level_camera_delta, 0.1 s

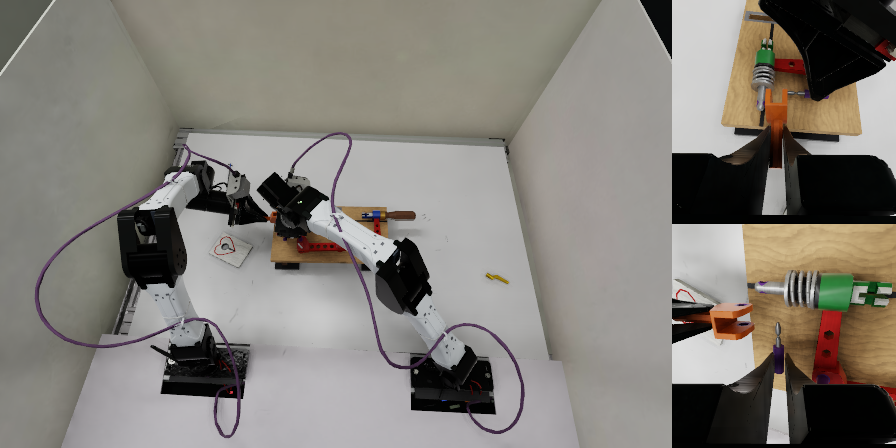R -135 875 441, -25 88 40, 96 27 0, 9. L -196 858 481, 95 31 1, 3 -8 -100, 10. Camera 984, 0 88 47, 100 0 0

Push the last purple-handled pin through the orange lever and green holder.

R486496503502497508491 L506502516510499493490
